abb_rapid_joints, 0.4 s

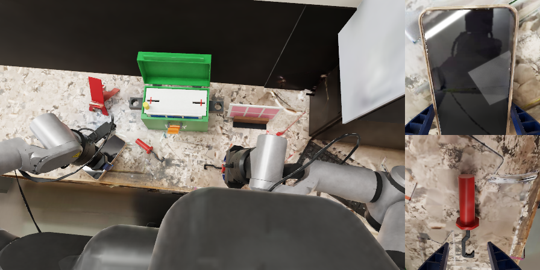R joints -44 -45 69 -121 138 -71 -98, 249 -42 69, 10 23 -97, -100 1 -10, 39. L joints -37 81 -75 -103 -113 -46 -100, 249 375 19, 0 -1 -100, -50 -87 1, 75. Camera 125 17 914, 26 2 -97, 8 -100 0
T_ROB_R: MoveAbsJ [-44.3,-44.6,68.7,-120.7,137.6,-71.4,-98.0], vmax, fine, tool0;
T_ROB_R: g_MoveTo 38.6;
T_ROB_L: MoveAbsJ [-37.0,81.1,-75.0,-103.1,-112.8,-46.5,-100.4], vmax, fine, tool0;
T_ROB_L: g_MoveTo 75.2;

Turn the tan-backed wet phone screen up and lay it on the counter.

T_ROB_R: MoveAbsJ [-46.1,-45.0,70.9,-120.5,137.5,-70.4,-98.0], vmax, fine, tool0;
T_ROB_R: g_MoveTo 38.7;
T_ROB_L: MoveAbsJ [-37.0,80.8,-75.0,-102.4,-113.2,-46.2,-100.3], vmax, fine, tool0;
T_ROB_L: g_MoveTo 50.6;
